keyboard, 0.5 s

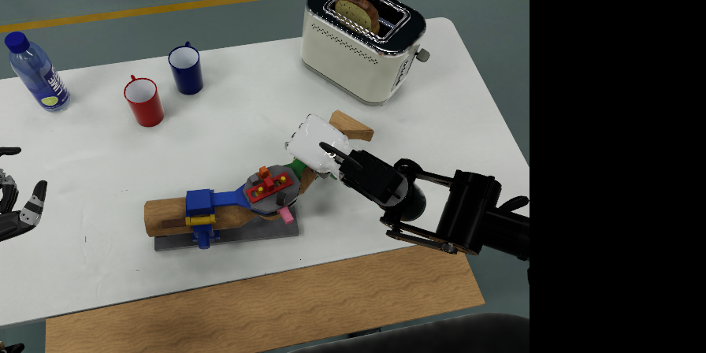R 77 738 417, -26 96 2, -71 -21 67, 33, tips -59 123 176, -65 178 194, -64 126 142, -82 132 131, -102 138 120. L -303 504 273, 79 -26 55, -61 -36 70, 46, tips 19 117 184, 20 198 192, 28 136 142, 50 141 136, 71 145 129. Camera 867, 0 89 46, 100 0 0

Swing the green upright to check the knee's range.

R> d12 s19 e4 x2 L> z6
